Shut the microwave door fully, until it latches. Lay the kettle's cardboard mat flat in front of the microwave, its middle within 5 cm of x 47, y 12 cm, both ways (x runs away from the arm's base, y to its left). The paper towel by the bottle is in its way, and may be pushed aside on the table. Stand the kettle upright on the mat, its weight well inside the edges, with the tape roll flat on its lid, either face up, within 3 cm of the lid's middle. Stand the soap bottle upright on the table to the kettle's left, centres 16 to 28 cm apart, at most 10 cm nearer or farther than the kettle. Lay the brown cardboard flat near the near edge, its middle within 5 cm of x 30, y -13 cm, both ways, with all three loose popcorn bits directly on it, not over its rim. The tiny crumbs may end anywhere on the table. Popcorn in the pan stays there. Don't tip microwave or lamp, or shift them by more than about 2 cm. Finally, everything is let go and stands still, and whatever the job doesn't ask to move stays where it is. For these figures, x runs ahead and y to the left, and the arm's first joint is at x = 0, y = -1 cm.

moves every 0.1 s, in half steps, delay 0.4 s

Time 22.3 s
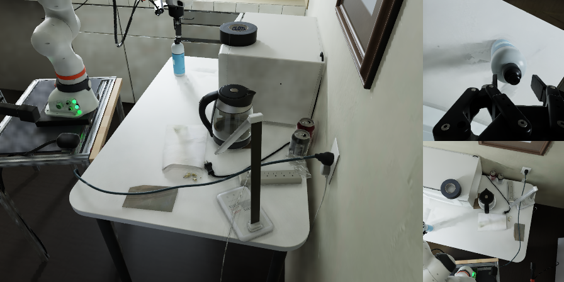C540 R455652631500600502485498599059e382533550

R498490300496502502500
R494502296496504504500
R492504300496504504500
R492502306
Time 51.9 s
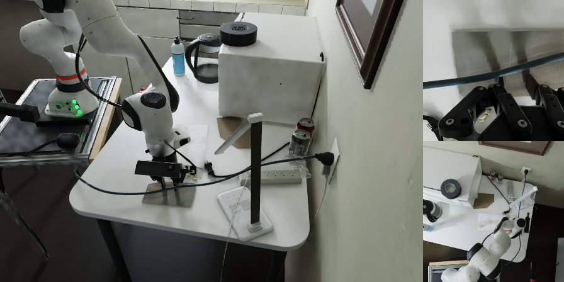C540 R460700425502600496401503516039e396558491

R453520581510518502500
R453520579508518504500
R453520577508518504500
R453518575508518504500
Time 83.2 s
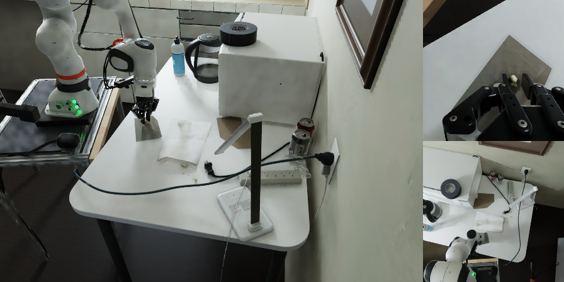C540 R424698518486599503564507576032e383533533

R598470353500488494500
R600486347500486496500
R602498345498486498500
R606504345498486500500
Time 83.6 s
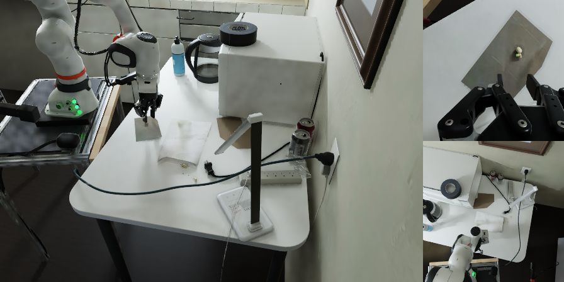C540 R432688507489599503562504578041e376530530

R610508347498486500500
R614508349498484500500
R616506349498484498500
R618504349500486498500
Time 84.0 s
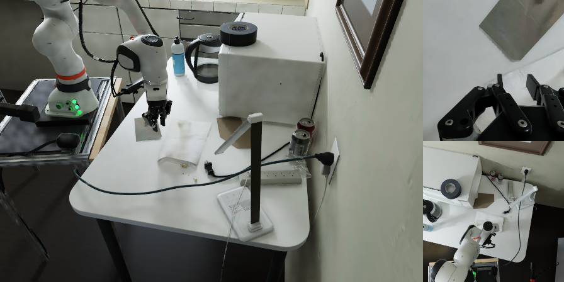C540 R446684485495600503557501582041e382533527

R618504347500486498500
R620504347500486496500
R603522371500488496500
R587540395502490498500
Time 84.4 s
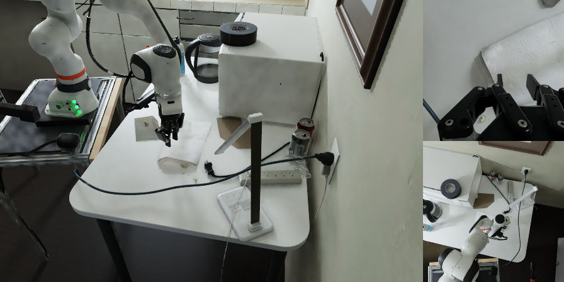C540 R461683463497600501551501586041e395541521

R561538435502494500500
R540528464
R528510484
R520496496
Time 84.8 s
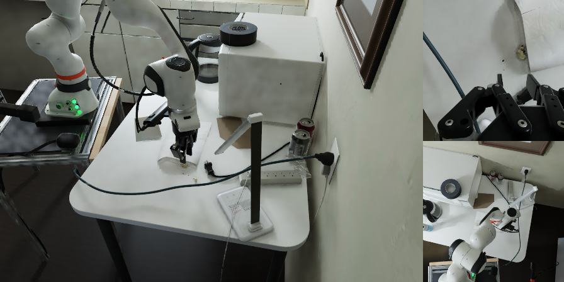C540 R475684442500600500546500589041e404551512

R516488498
R512486498
R508486498
R508488498
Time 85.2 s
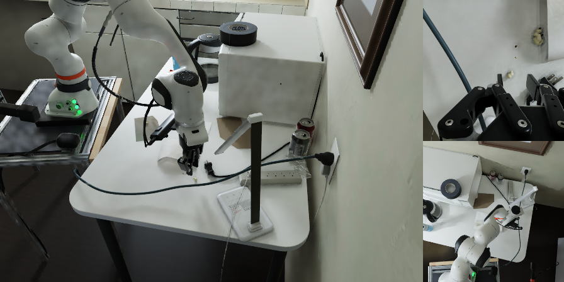C540 R480690436499600500544500590041e410559508

R506488498
R506488498
R506488498
R506488498
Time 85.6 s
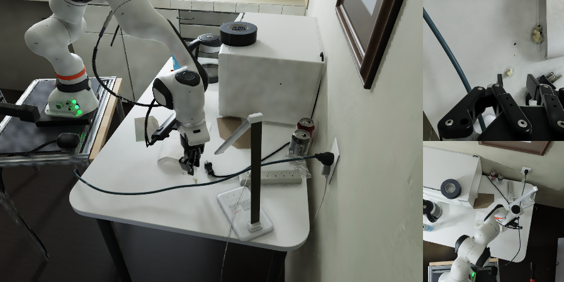C540 R481689436500600500543500590041e410559508

R506488498
R506490498
R504492498
R500496498
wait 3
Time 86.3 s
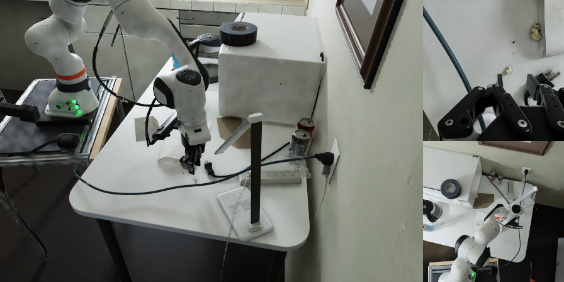C540 R481688436500600501543499590041e410559508

R498512498
R498526498
R498544496
R498560496
R502556494
R508548492
R512536492
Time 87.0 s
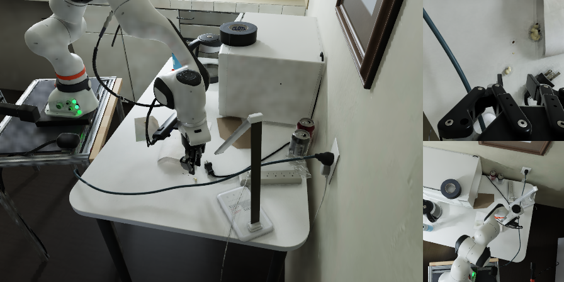C540 R481689436499600502544499590041e410560508

R514528492
R512518492
R512512492
R510506492
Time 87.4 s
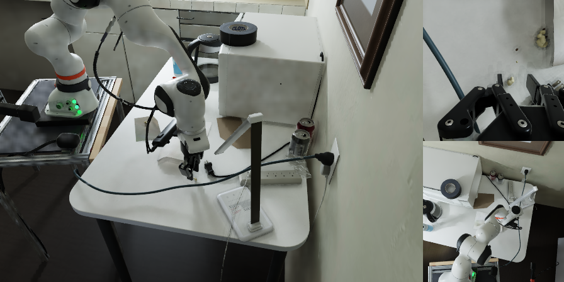C540 R480697437498600502544499590041e412563506

R510504492
R510504494
R510506494
R510506496
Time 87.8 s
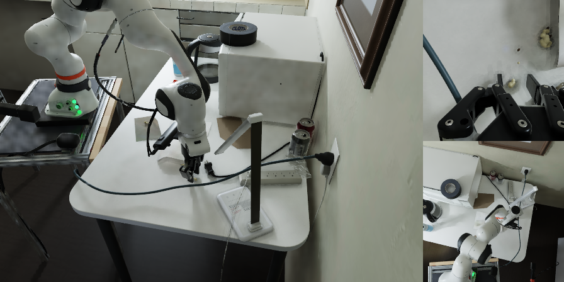C540 R480699436498600502544499590041e413565506

R508506496
R506506496
R506504496
R506504496
R506504496
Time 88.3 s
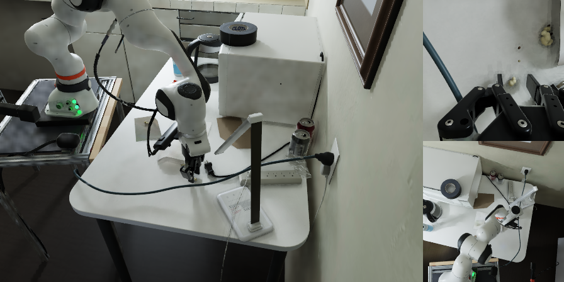C540 R481699436498600502544499590041e413565506

R506504496
R504504496
R502504498
hold
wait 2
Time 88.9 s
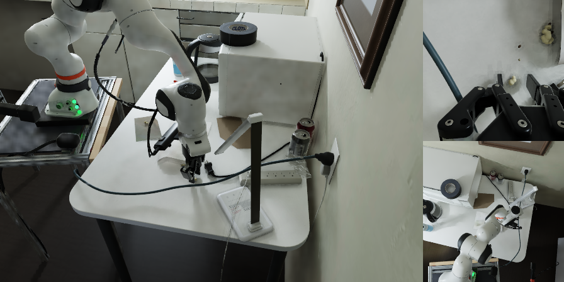C540 R481699436499600501544499590041e413565506

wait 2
R502500500500500500460
R502502500500500500460
R502502500500500500461
R500502500500500500471
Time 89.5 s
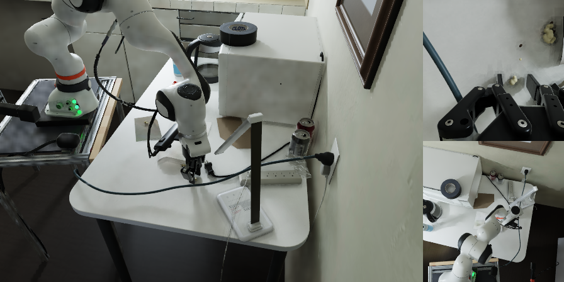C540 R481700436500600501544499590041e413566505

R500500500500500500481
R500500500500500500491
R500474502500500500493
R498446502500500500493
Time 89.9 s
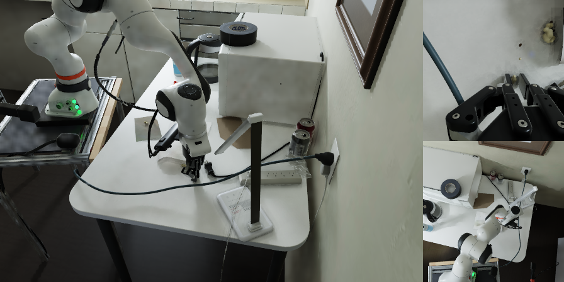C540 R481700436500600501544499590013e413566505

R476426532500500502493
R449410563502502504493
R411426607504504510493
R380448643504504512493
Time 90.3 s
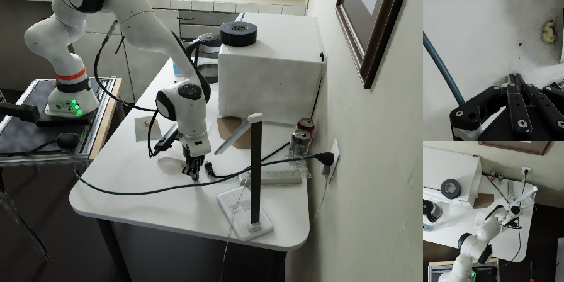C540 R482699435500600501544499590007e413565506

R362468662504506514493
R356478668502508512493
R354482666502508512493
R354482664500508510493
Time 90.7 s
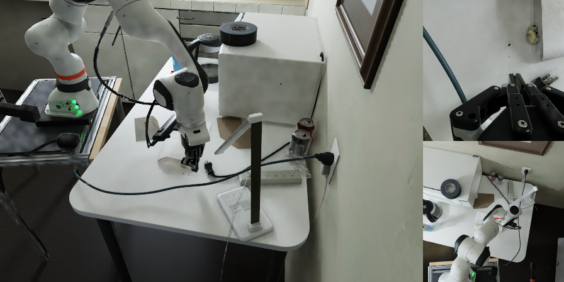C540 R480691441501600501544499590007e409558510

R356480662500508510493
R356480662502508508493
R360480662502508506493e378426537
R360480660502508506493
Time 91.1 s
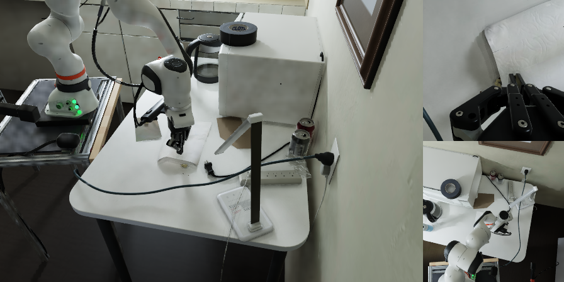C540 R465690462495600503546500589007e401546519

R364482657502508506493
R370484657504506504493
R395504633504506502493
R415524605
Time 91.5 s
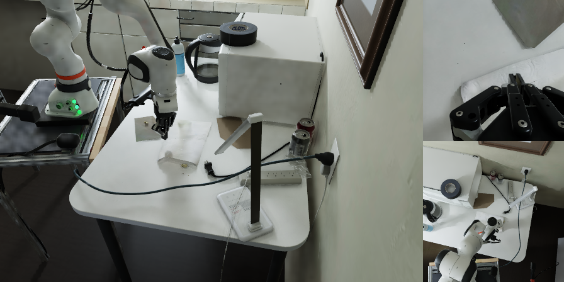C540 R448691484490599503548502588007e391538526

R441534565
R462538538
R476536522
R482534514
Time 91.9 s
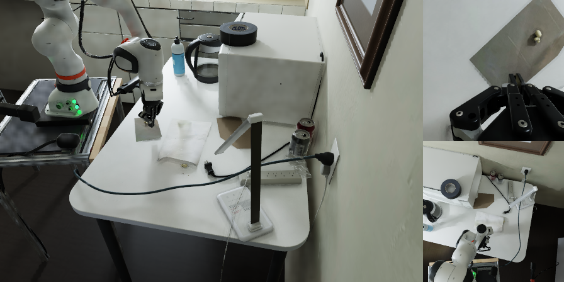C540 R433691503487599505550502587007e381532529

R482526510
R484518506
R486510504
R488504504
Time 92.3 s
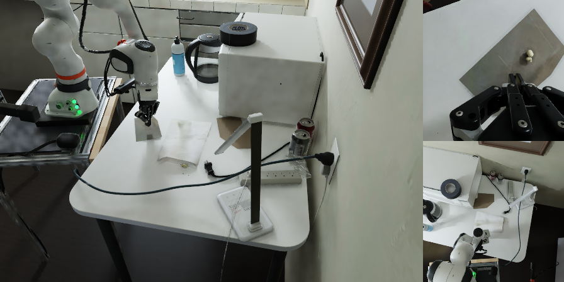C540 R429696508488599505551501586007e382533530

R488502504
R490502504
R490502504
R490502506
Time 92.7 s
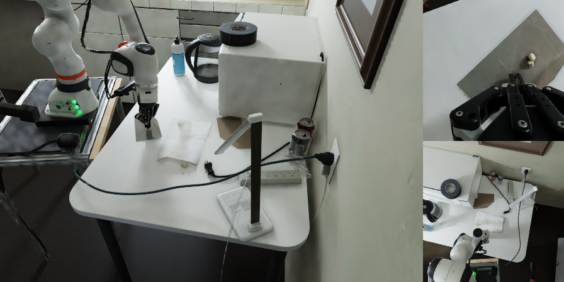C540 R428698509488599505551502586007e385534530

R488502506
R488502506
R488502506
R488502506
R488502506
R488502506
R488502506
R490502504
R492500504
R496500502
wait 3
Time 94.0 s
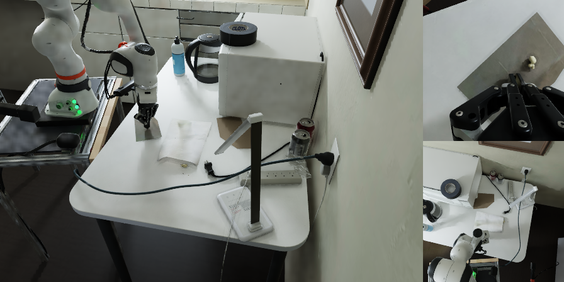C540 R427698509487599505551502586007e385534530

R498498500500500500535
R498498500500500500535
R500470498500502500533
R502442496500502500523
R528422462498522498514
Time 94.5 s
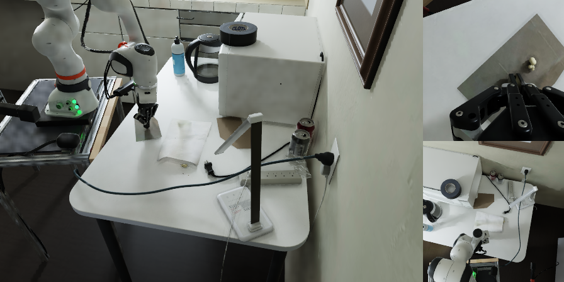C540 R427699509487599506551502586008e385534530

R555408433496542496500
R583424397494562494500
R601444373494574496500
R608468357492580498500
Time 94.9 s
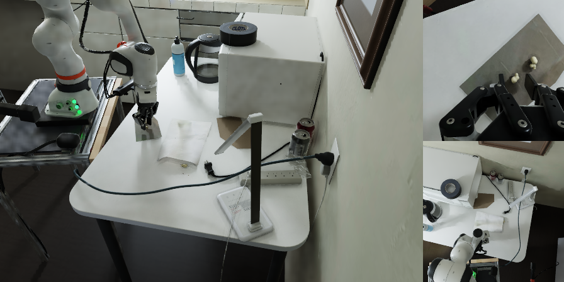C540 R427697508487599505552503586039e384533530

R612484351492584500500
R614498347492584502500
R616506347492586502500
R618508347492584504500
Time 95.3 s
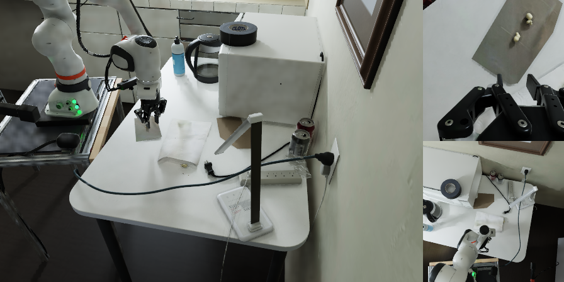C540 R438686494494600506574500567042e378532527

R620508345492584504500
R603524369492570504500
R587540391494558504500
R557538431496538504500e568562475
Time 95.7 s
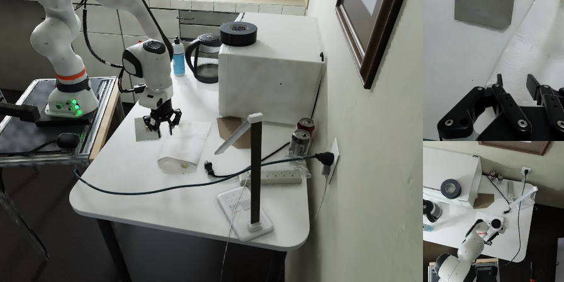C540 R454683473500600505595498531042e389537524

R534528460498522506500e542542482
R520514482500512504500
R514500492500508504500
R512492496
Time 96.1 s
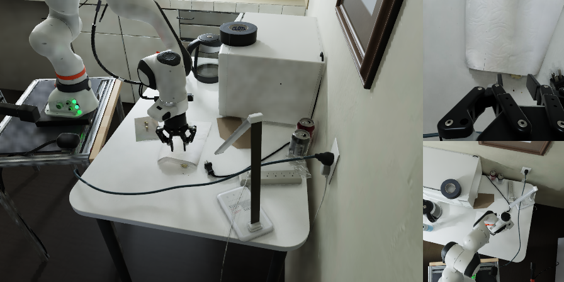C540 R467685455502600501600498497042e401546521

R510490496
R508492496
R506492498
R506492498
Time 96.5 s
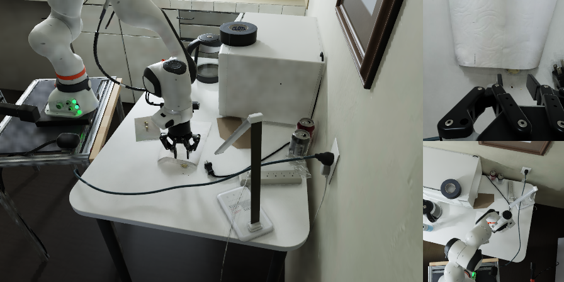C540 R469689452501600500600499491042e406550519

R506492498
R508510492
R508526488
R510542484
R512554480
R514550480
R516542484
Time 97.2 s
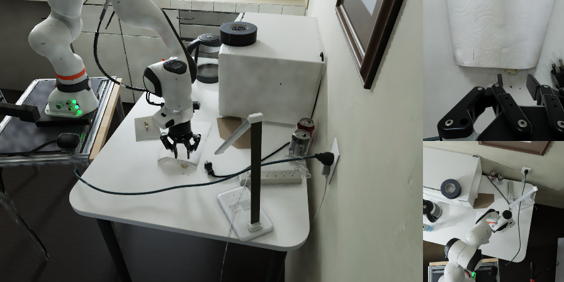C540 R470689452501600500600499491042e406551519

R518528494
R520516502
R518506502
R516500498
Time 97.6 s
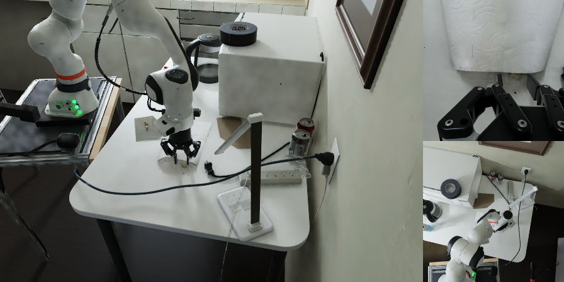C540 R469696451500600501599501489042e409554517

R514496494
R512496492
R512496492
R512496494
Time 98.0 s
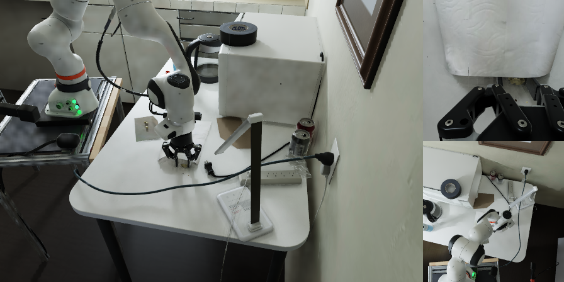C540 R470700452499600501599501490042e411557516

R508498494
R504500496
hold
hold
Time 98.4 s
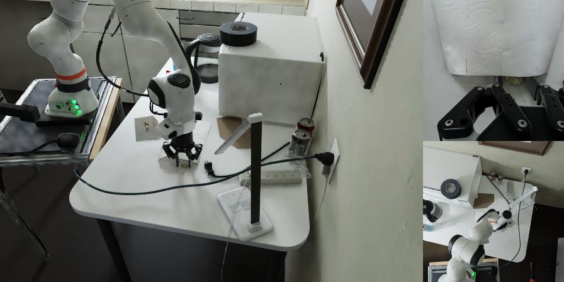C540 R471699452500600501599500490042e411557516

hold
R498504500500500500460
R496508500500500500460
R496506500500500500462
R498504500500500500471
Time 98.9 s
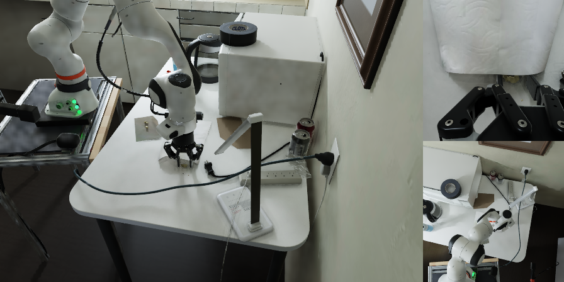C540 R471699451500600501600500490042e411557516

R498504500500500500481
R498504502500500500481
R498478500500500500481
R498450498
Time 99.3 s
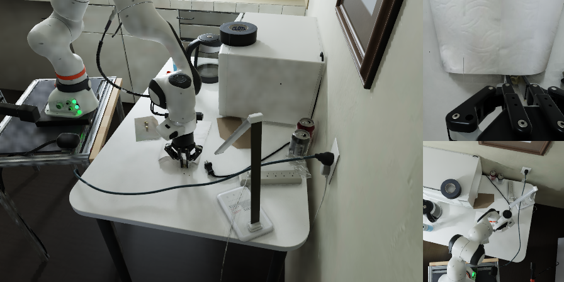C540 R471699451500600501599500490018e412557516

R476426522502488502490
R451408551504478504490
R413422597508464506490
R383446631510454508490
R360466652512446510490
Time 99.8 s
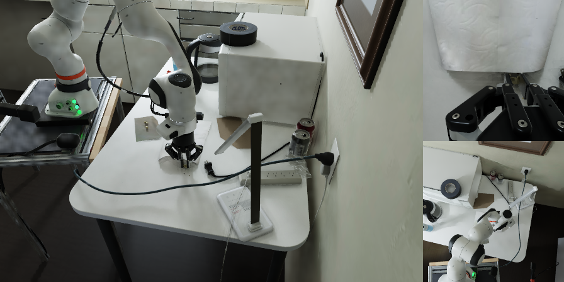C540 R472698450501600500600499490018e411556517

R352478658512442510490
R354482658510442508490
R356482656510440504490
R360482652510442504490
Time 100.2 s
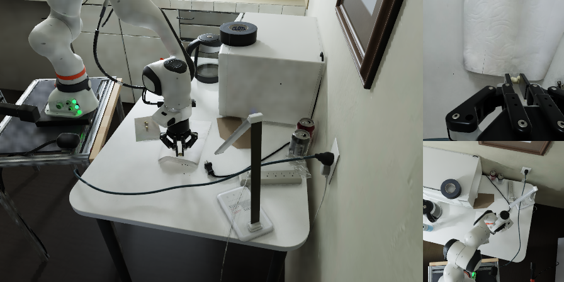C540 R465690460498600502600502506018e404548521

R364484649510442502490
R389502621510454500490
R415520595508464498490
R445530559506476498490
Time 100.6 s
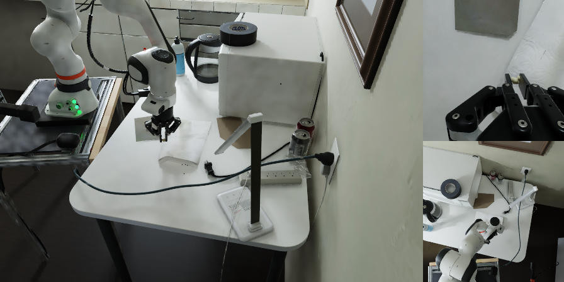C540 R447691480490599505594508533018e393539525

R468534536504484498490
R482532520502490498490
R488530510502494498490
R488522506
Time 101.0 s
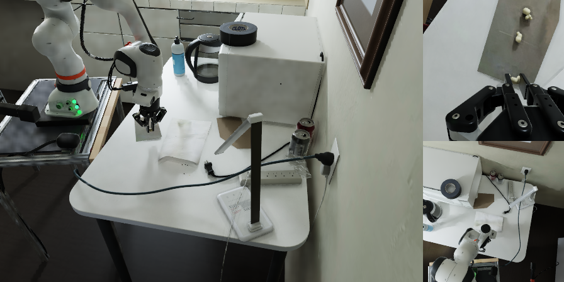C540 R433693496487599506585508552018e384534528

R490514504
R492506504
R494502506
R496500506
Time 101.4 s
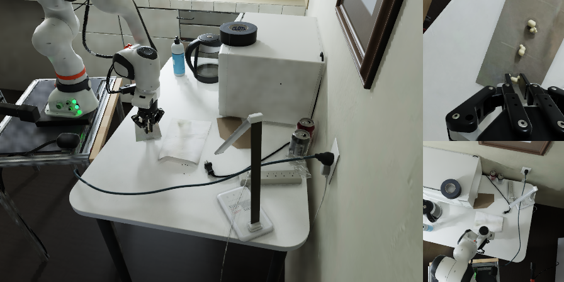C540 R431697499487599507583507555018e387535528

R496500506
R494500506
R494500506
R494500506
R494500506
R494500506
R494500504
R494500504
R494500504
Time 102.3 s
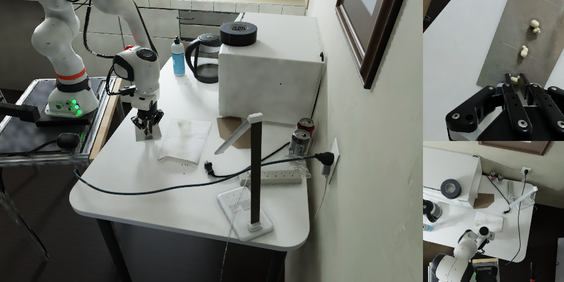C540 R430698499487599507583507555018e388536528

R496500504
R496500504
R496498504
R496498502
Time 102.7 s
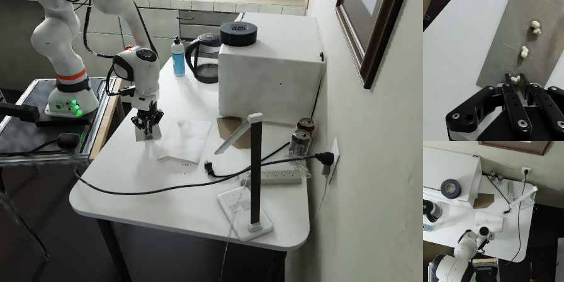C540 R430698499488599507582506556018e388536528

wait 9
R500498500500500500521
R498498500500500500521
R502470500500498500521
R504442500500496500513
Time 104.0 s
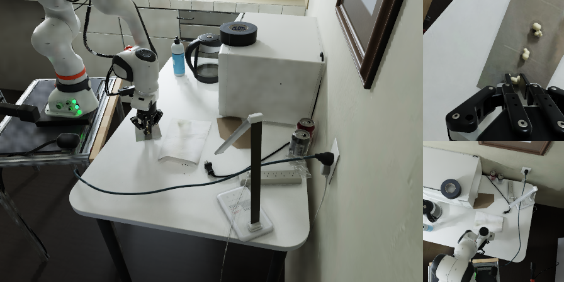C540 R429699499487599507582506556018e388536528

R528426500502472502500
R550418505504454502500
R574436507506436504500
R586460501504426506500
